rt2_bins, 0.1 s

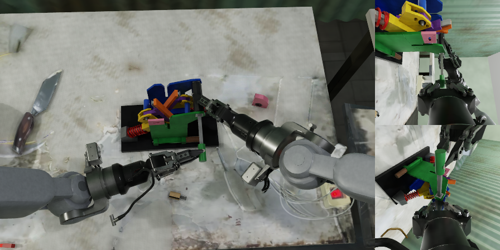R 498 -49 168, 68 64 -36, -2 50 86, 22. L 366 -46 166, 27 -96 1, -1 1 100, 16. Camera 119 -7 996, 35 -2 -94, -5 -100 0

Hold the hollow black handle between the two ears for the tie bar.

0 129 127 128 128 128 127 255 131 128 128 128 128 128 255
